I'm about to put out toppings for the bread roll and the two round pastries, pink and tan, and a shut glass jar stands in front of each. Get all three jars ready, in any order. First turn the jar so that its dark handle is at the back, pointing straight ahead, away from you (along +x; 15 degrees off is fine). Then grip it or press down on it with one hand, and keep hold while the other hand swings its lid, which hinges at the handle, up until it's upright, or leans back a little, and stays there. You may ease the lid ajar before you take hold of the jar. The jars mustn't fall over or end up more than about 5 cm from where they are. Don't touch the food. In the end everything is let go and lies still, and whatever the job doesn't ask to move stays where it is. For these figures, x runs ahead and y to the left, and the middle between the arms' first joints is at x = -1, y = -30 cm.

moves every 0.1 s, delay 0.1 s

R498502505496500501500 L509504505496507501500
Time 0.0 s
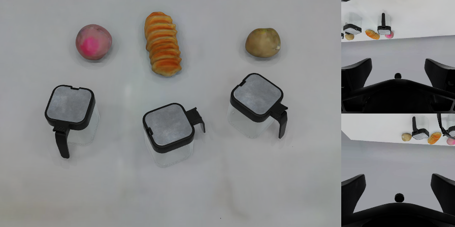C560 R575613281488544589401501486100 L428617279509551586401498511099

R496505509491499502500 L519507510492513502500
R493508517485499503500 L533512517488522504500
R490509522481499504500 L544514521486529504500
R487509528478499504500 L555518526487534503500
R485510533477499505500 L561520528487535503500
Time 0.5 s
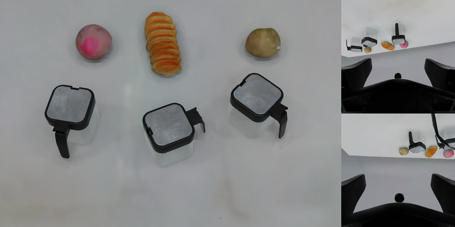C560 R572618287486564576401496485100 L440623286529566570409497540099

R483513537475499505500 L566523531491533502500
R482515541475500504500 L569524532494531500500
R480518544475500503500 L572525534498526499500
R479520547475501502500 L574526536501521499500
R478522549477500501500 L575525539504514500500
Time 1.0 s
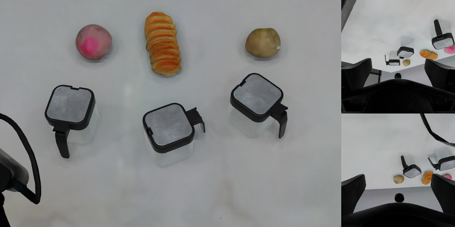C560 R564626302483588544402487488100 L468635298552574542435502576099

R477524550479499500500 L575525542507510501500
R476526551481498499500 L574528542509504503500
R475527552482497499500 L572529542511499505500
R475527551485495498500 L570531542512493506500
R475528549487493497500 L569532542513489506500
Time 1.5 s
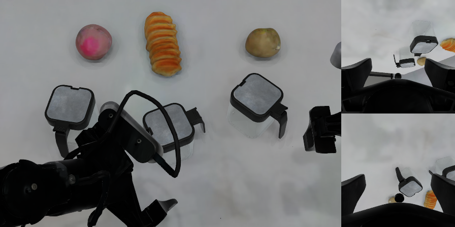C560 R554638324485597517402487488100 L498649315551573545442490581099

R476528547489490496500 L565533541514483505500
R477528545491487496500 L562533538513477503500
R478527543494482495500 L555532535512471498500
R479526541497480495500 L550531532512467494500
R481524537499475494500 L540530528511463486500
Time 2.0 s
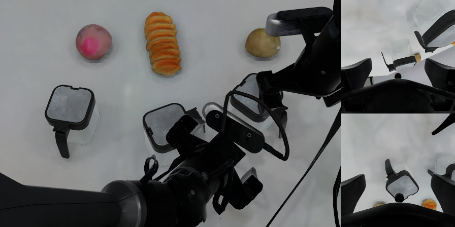C560 R543650343488599504405490472100 L525664332530564570422474557099

R483523534501472493500 L533528524511460480500
R485520529502470493500 L523522516513463476500
R486517525502468493500 L516517509516466477500
R490513519502471493500 L509509498517473480500
R492511515502473494500 L504503490516478483500
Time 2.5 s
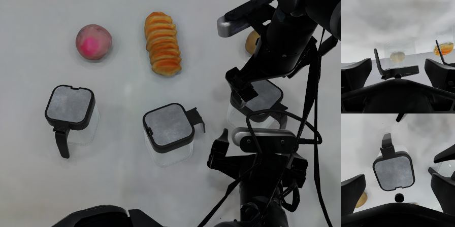C560 R535659356494600504423498436100 L536674339505542590401492509099

R496506508501483495500 L501499490511487489500
R500503504500491497500 L500498494506493494500
R502500501500496498500 L499498498502497497500
R502500500
R502500500
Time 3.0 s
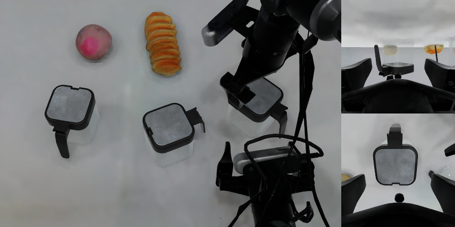C560 R533660358496600505432501426100 L536674337499533594400500499099

R502500499
R503500499
R503500499
R502500499
R502500499
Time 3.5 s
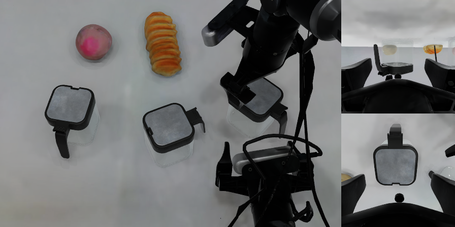C560 R533660358496600505433501426100 L536674337498533594400501498099

R503500499
R502500499
R502500499
R503500499
R502500499
R502500499
R505506499498500498500
R507513499496500498500
R507523499496500497500
R507530500496500497500
R506528501497500498500
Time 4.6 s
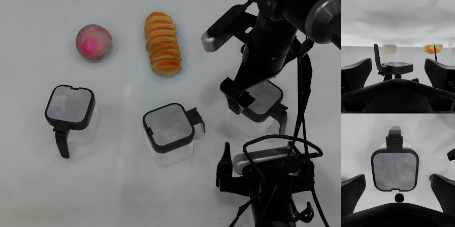C560 R534666357498600501433499426100 L536674337498533594400501498099

R506526502
R505517501
R505511501
R505506501500500499468
R505504501500500499468
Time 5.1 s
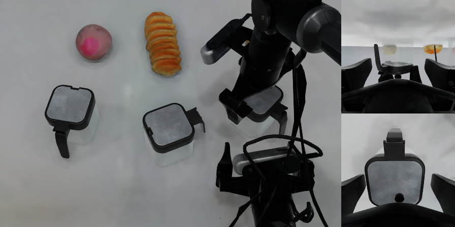C560 R534672358498600500432499426086 L536674337498533594400501498099

R505503500500500499482
R505504499500500499493
R505504499500500499493
R505504499499500499492
R504504499
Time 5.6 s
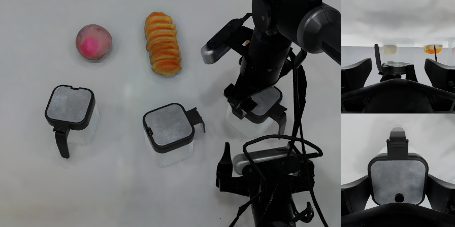C560 R534672358498600500432499426076 L536674337498533594400501498099

R504503499
R504504499499490499490
R504504499500480499490
R505503500500465498490
R505504500500454498490
R505504500500448498490
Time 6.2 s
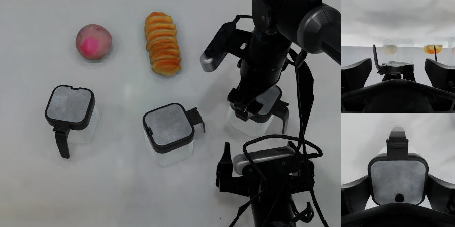C560 R534672358498600500459500409076 L536674337498533594400501498099

R505503500500445497490
R505503499499453497490
R505504499499461497490
R506504500499476498490
R506504500499488498490
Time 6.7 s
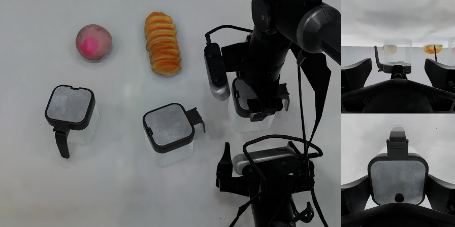C560 R534672358498600501518501402076 L536674337498533594400501498099

R506504500499495498524
R506504500499498498524
R506503500499499499515
R505502500
R505501500
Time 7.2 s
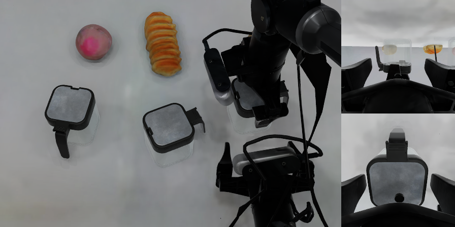C560 R534673358499600501522501402098 L536674337498533594400501498099

R504501500
R504501500
R504492500
R504483499
R504473499501500500500
R504464500504500501500
R504469501504511501500
R504478500502522501500
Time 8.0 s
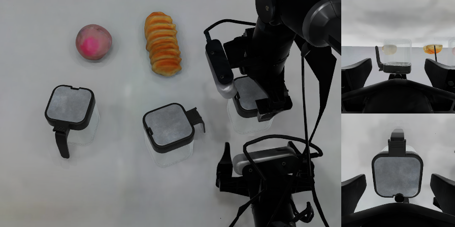C560 R534664359497600504520505402098 L536674337498533594400501498099

R505490498499539502500
R506496497497551503500
R506498497497558503500
R505498498496561503500
R505498498496561503500
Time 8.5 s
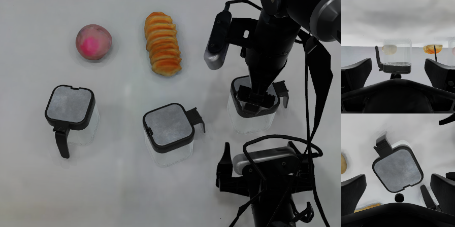C560 R534662358497600504455503411098 L536674337498533594400501498099

R504498498497561503500
R504498499498561503500
R503498500498562503500
R503498499498561503500
R503498499498561502500
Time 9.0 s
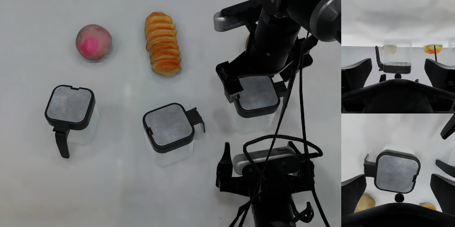C560 R535662358497600503403498476098 L536674337498533594400501498099

R503498499498561502500
R503498499498561502500
R502498499498560502500
R502498500498560502500
R502497501499560502500
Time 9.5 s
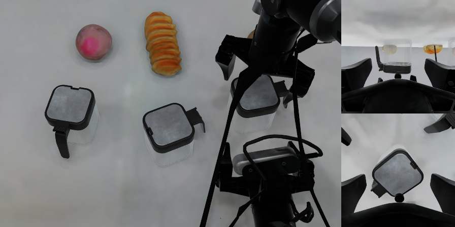C560 R535662358496600504419495559098 L536674337498533594400501498099

R502498500499560502500
R502499499499551501500
R502499499499542501500
R502499500499525500500
R502499500499512499500
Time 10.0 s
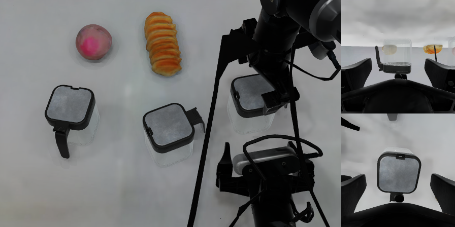C560 R535661358496600505475495597098 L536674337498533594400501498099

R502499500500504499500
R503500499
R503500498
R503500498
R503500498
R503500498
R503500498
R502500499
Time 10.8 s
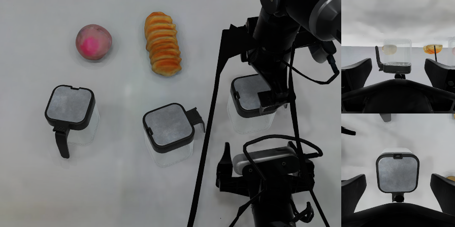C560 R535661358497600505478495597098 L536674337498533594400501498099

hold
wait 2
R500505500499500499500
R500511502498500499500
R500521502497500499500 L500500501
R500530502497500499500
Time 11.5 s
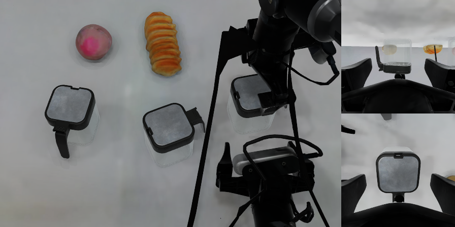C560 R536664358498600504478496598098 L536674337498533594400501498099

R500529503 L500501501
R500525503 L500501502
R500517502 L500501502
R500512501 L500501503
R500508501500500500470 L500501503
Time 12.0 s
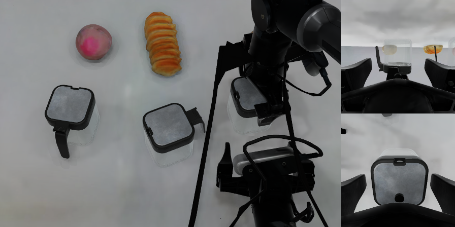C560 R536671358499600502478498598098 L536674337498533594400501498099

R500506501500500500470 L499501504501500501500
R500505501500500500483 L499501504
R500505500499500500493 L499500505
R501505500499490499493 L499500506
R501505500500479499492 L499499506
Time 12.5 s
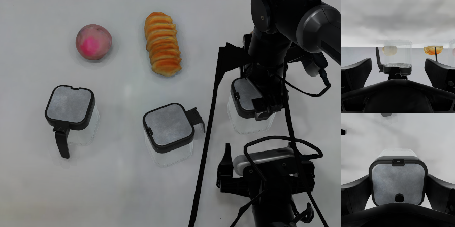C560 R536672358499600502477498597076 L537675337498533594400502498099

R500505500500462499490 L499499506
R500505500500450498490 L499499505
R500505500500443498490 L499499506
R501505499500440498490 L500499506
R501505499499440498490 L500499505
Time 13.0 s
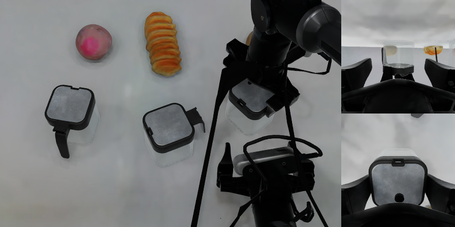C560 R536672359499600502423498564076 L536675337498533594400502497099

R501505498499440498490 L500499505
R501505497499449499490 L500499505
R501505497498458499490 L500500505
R502505497498475500490 L501500504
R502505497498487500490 L501499504
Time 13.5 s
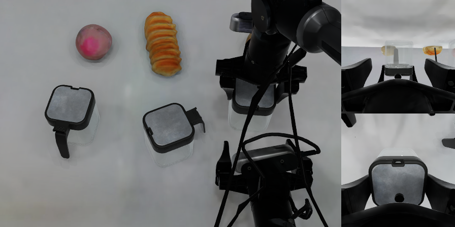C560 R535672359498600503400498502076 L536675338497533594400502496099

R502505498498496500524 L501499507502501501500
R503505497498498500524 L501500509503501501500
R503496497498499500515 L501501513504501502500
R503486498 L501502516504500501500
R502476499 L500502520505500501500
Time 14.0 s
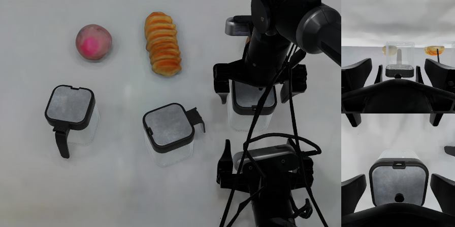C560 R536672358499600500400499499098 L537677340498531595400502497099

R501467502502500501500 L499502522505500501500
R501469503503490502500 L499502521505500502500
R501476503504481501500 L499502520505500502500
R501486503503465500500 L499500517505501501500
R501492502502455499500 L499499514504501501500
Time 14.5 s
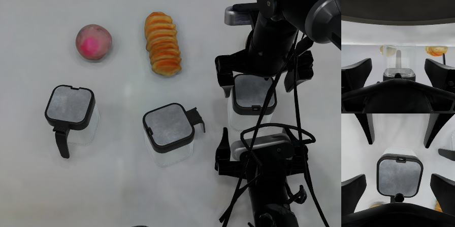C560 R535663358498600503402499480098 L536679348497526596400501496099

R501496501502449499500 L500498509503501501500
R501496501502447499500 L501497505
R501496500501446498500 L501497504
R501497500501446498500 L501497503
R500496500501446498500 L500498503
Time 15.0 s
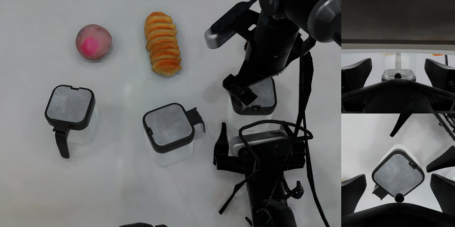C560 R535663358499600503442502419098 L536679349497525597400501497099

R500497500502446498500 L500497503
R500496500502454499500 L500498503
R500497500501462499500 L500498503
R500497500500477500500 L500498503
R501497500500489500500 L500498503
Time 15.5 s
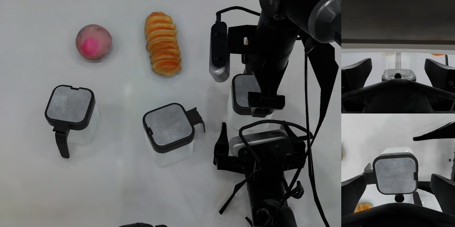C560 R535663358499600504499504400098 L536679349497525597400501497099

R500497501500497501500 L500497503
R500497501 L500498503
R500497501 L500499502
R500497501
R500497501
R500497501
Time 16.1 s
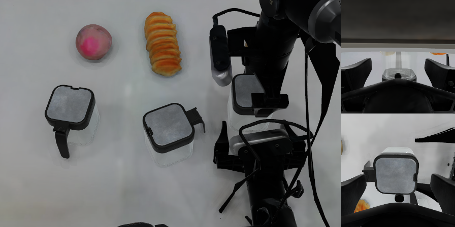C560 R535663358499600504501504400098 L536679350497524597400501497099

R500497502
R500498501
R499498501
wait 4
R498500501 L499500505
R497502501 L498501510501500500500
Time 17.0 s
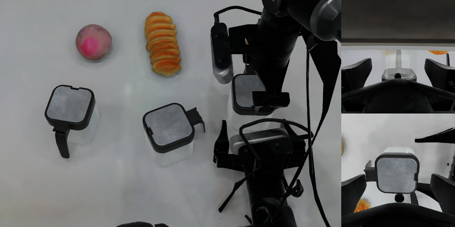C560 R535662358498600504501504400098 L536678350497523597400500497099

R497503501499500499500 L499502515
R497504500 L499503517501500500500
R498509499 L500503513501500500468
R498512498 L501502507500501500468
R498519499 L502501502500501500483
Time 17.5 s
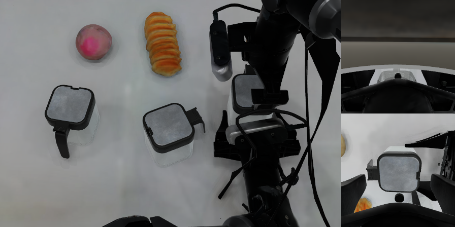C560 R535662359499600503501503400098 L534679356496521598400500496074

R498525498 L503501499499501500493
R498528498 L502501499499501500493
R498528498 L502501499499501500493
R498521500 L502501499
R499521499 L503502498
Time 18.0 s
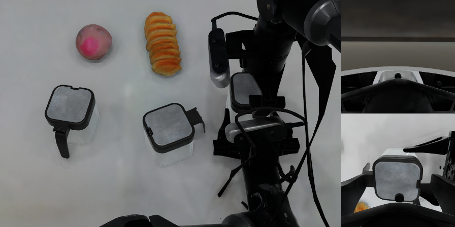C560 R535666360498600504501504400098 L534679357496521598400500496074

R500518500 L503502498
R500515501 L503501498
R501507503498500499500 L503501498
R502498505 L503501498
R503489505501500499500 L503502498
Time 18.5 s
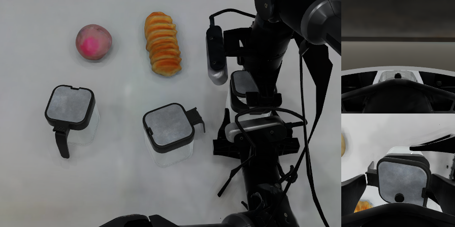C560 R534667362498600505501505400098 L534679357496521598400500496074

R503480507504500499500 L503502498
R502474510507500499500 L503501498
R502468513510500499500 L503501498
R502468517511500499484 L503501498
R502471520511500498484 L503501498
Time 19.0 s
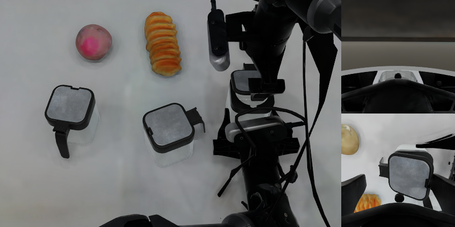C560 R534657365497599511502511401091 L534679357496521598400500496074

R502476526512500498474 L503502498
R502481531513501498481 L503501497
R502489531512501499478 L503501497
R502496530510501499486 L503501497
R502503525507501499487 L502501497
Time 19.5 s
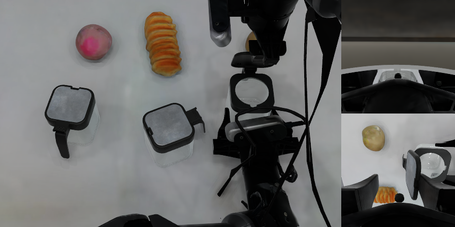C560 R533649375498597525502525403053 L534679357496521598400500496074

R503506521504501499493 L503501497
R502505515503501499495 L503502497
R503504510 L503502497
R503504505 L502501497
R503503503 L503501497
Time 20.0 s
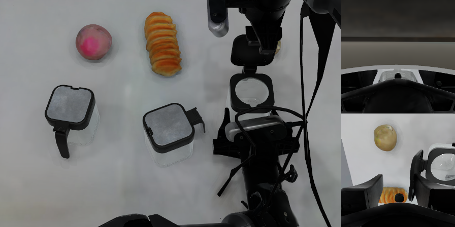C560 R533650380497596528502528404045 L534679357496521598400500496074

R503503503 L503502497
R503503503 L502501497
R503503503 L503501497
R503503502 L503502497
R503503502 L503501497
R503504502 L503501497
R503503502 L503502497
R503503502 L502502497
R503503502 L503501497
R503504502 L503501497
R503504502 L503501497
R503503502 L502502497
R502503502 L503501497
R502503502 L502501497
R502499501501500499540 L502502497500501500526
R502494500503500500540 L502502497500501500526
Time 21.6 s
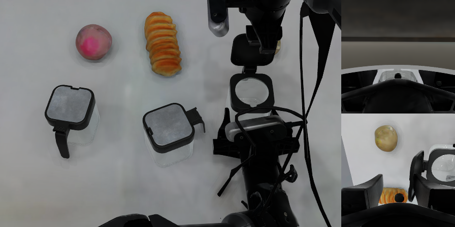C560 R533650380498596529502529404059 L534679357496521598400500496084

R502488499504500500539 L502499495499501500515
R502482498505501501521 L501497493
R501477498505501501508 L500494486497500500500
R501475498505501501500 L500490479496500499500
R501475497505500501500 L499488470494499498500
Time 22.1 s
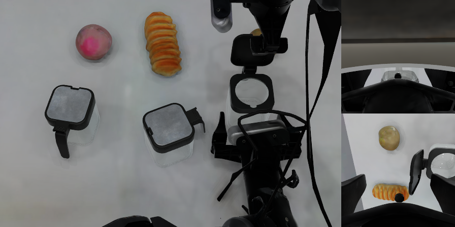C560 R534643379496594533501533406098 L535678353498524597400498498098

R501477496504500501500 L498488464493499498500
R501479491503504503500 L493485468496502508500
R501481487502508505500 L489481473499506517500
R501484480501512508500 L482476484504510524500
R500485478501515511500 L478472491507513528500
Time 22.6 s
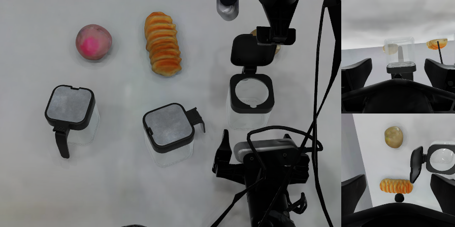C560 R535634375495593536494536407098 L534673340501530595401484506098

R498488474501516513500 L476469500508513521500
R496490472501517515500 L475469506507513513500
R494493469502516516500 L473473513502511498500
R492495467502515517500 L471476520497509486500
R488499465503513517500 L471481523491507477500
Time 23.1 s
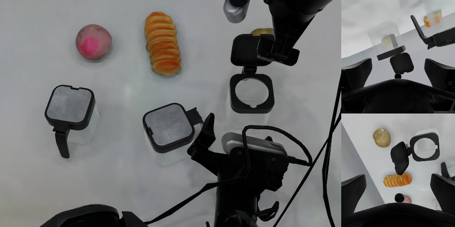C560 R536630362487591538468533411098 L524662341515526595408469523098

R483501464504512518500 L471484524487506472500
R478506463503513520500 L473488524482505475500
R474509463503514522500 L475492524480506479500
R469513465500520526500 L479497521478508487500
R466517466498524530500 L481501518477510494500
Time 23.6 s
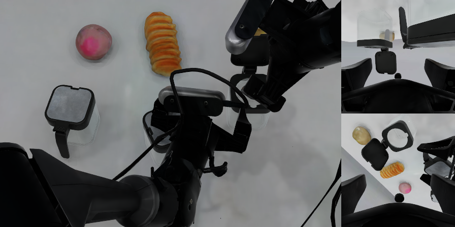C560 R530633345472585544443522421098 L514658351533540586406506533098

R464522469497527532500 L483504512477513502500
R463526472496528532500 L485505507477516507500
R464531477498526528500 L488502502478518511500
R466534481500524524500 L489499499479518513500
R468539485504520518500 L489497494481519516500
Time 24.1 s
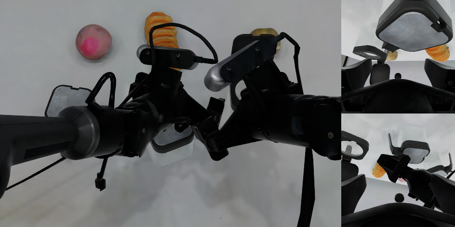C560 R515645332457574552417490446098 L508661354544569558414513550098

R471543487506517514500 L488497491482520519500
R474543489510513509500 L486497487483521522500
R476542490513510505500 L485497485484521523500
R479538491517507502500 L484501483486521525500
R483536492520506501500 L483505482487522526500
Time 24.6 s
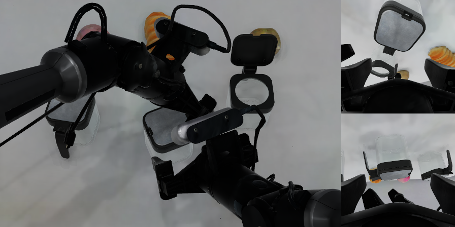C560 R502663326459562567410485458098 L504659349534590526431505572098

R487531493521504500500 L484506483489522526500
R489527493521502499500 L486505482491522525500
R492519495519500500500 L489505484493520521500
R491513496518499500500 L491505487495518518500
R494505498512500501500 L494504492497511511500
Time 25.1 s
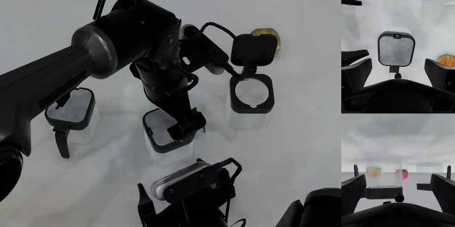C560 R498676323460544581410499456098 L499660343508599508456497590098

R497499499507500502500 L496503496498505505500
R499497501504500502500 L498501499
R500497501503500502500
hold
hold
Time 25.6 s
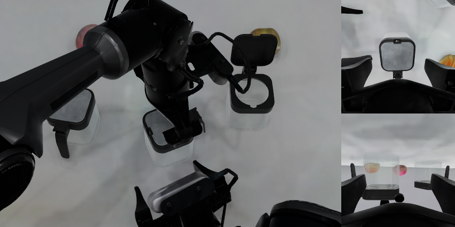C560 R497676323460539583410500457098 L498660342504600506461496592098

hold
hold
hold
hold
hold
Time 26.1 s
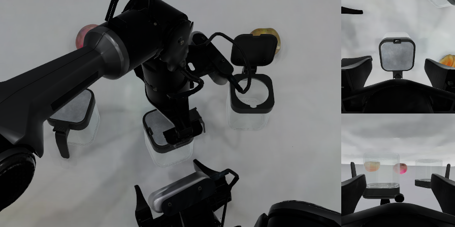C560 R497676323460537584410499457098 L498660342504600506461496592098

hold
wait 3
L500506499499500501500
L500512499498500502500
L500522499496500503500
L500528499496500504500
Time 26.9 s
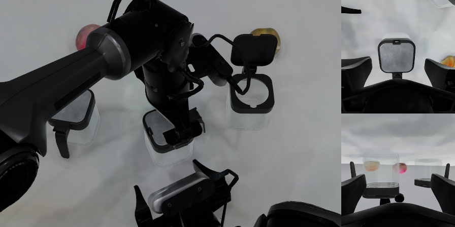C560 R497676323460537584410499457098 L498664342503600505460497592098

L499527499497500503500
L499523499
L500514500
L500508500
L500505500500500500470
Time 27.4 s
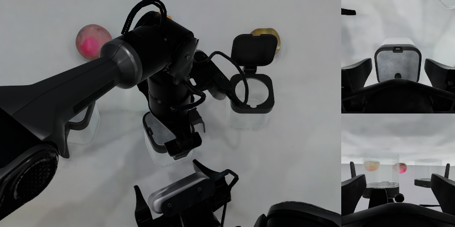C560 R497676323460537584410499457098 L498672342500600501461499592098

L499504499500500500470
L499504499500500500483
L499503499500500500493
L499503500499488500493
L499503499499476500493
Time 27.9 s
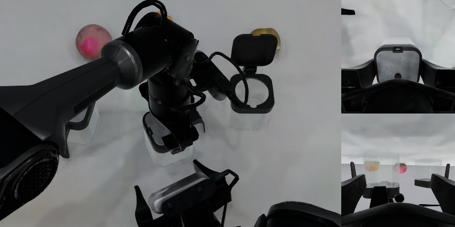C560 R497676323460537584410500457098 L498672342500600501459499591075

R500499500 L499503499499456499490
L499503499499443499490
L499503499498436499490
L499503498498434499490
L499503497498443500504
